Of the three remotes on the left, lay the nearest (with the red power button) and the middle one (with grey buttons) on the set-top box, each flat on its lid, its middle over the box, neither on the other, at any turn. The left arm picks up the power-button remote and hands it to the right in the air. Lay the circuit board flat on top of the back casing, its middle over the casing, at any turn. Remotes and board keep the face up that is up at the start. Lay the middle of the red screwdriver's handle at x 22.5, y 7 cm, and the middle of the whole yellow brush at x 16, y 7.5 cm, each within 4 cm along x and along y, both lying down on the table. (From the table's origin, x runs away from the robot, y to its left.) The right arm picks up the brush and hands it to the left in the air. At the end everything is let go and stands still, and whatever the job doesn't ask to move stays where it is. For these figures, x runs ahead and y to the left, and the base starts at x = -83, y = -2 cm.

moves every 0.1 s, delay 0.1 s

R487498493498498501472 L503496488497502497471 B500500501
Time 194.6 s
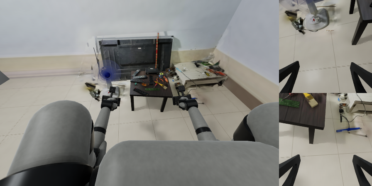C546 R580655387512564576598479502089e570604268 L439657384485566573597522500089e451604267

R472498485496497503472 L505489476495503494471
R467497483496496504485 L504489472495503494484
R469501480495496504500 L500493470495503495500
R470500479494496504500 L502493468494504494500
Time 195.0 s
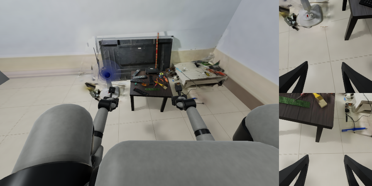C546 R570652384507567574598483507060e569606265 L443654377494572570599514495059e448605261

R470498481495497504500 L503492470494503494500
R470498482496497504500e489506489 L503491471494503495500
R468498480495496504500e487506489 L505490470494504494500
R468499481495496504500 L503491471495503494500
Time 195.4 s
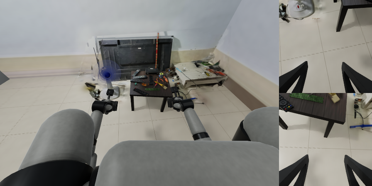C546 R559651376500571570598487513060e567607261 L446650365504577563599504489059e445606253

R468497482495496504500 L500496483497501497500
R470497482495497504500 L499500494
R470497483496497504500
R482499489497498503500
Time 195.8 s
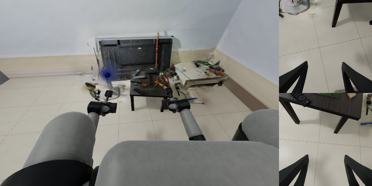C546 R547649370493575566598493519060e564609259 L446649359508579561599499487059e443606249

R486500490497499502500 L499498499
R485499490498499502500 L499498500
R483498491498498503500 L498500499
R486500491497498502500
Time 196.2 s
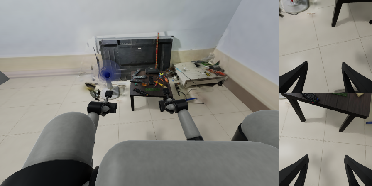C546 R541648367489577563597496522060e563609258 L446649359509579560599499487059e443606249

R489499493e491502497
R489498494499499502500e490502496
R491499494
R492501493498499501500
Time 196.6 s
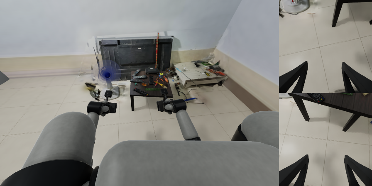C546 R537648365487577562597498523060e560610257 L446649359508579560599499487059e443606249

R491501494
R493499496498500501500
R496499497
R499499498
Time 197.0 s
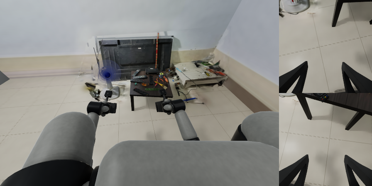C546 R535648363485578560597499525060e560610257 L446649359508579560599499487059e443606249

hold
R499500498
R499500498
R499501498
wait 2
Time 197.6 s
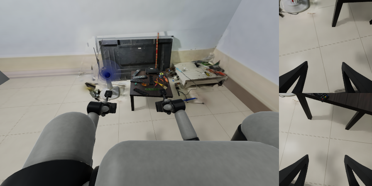C546 R534648363485579560597499524060e559610257 L446649359508579560599499487059e443606249

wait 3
B505499500
B509498499
B514497498
B517496498
B518495498
B519495498
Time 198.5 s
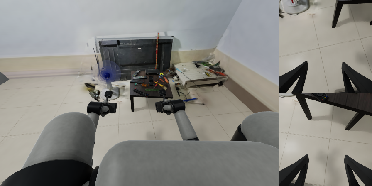C545 R539648363486579560597500524060e563610257 L451649360509579560599499486059e447605250

B519495498
B519495498
B518495498
B518495498
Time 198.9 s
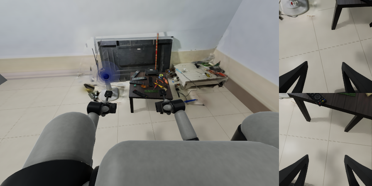C546 R540648361486579560597500523060e564610254 L452649358509579560599499486059e448606248

B518495498
B518495498
B519495498
B519495498
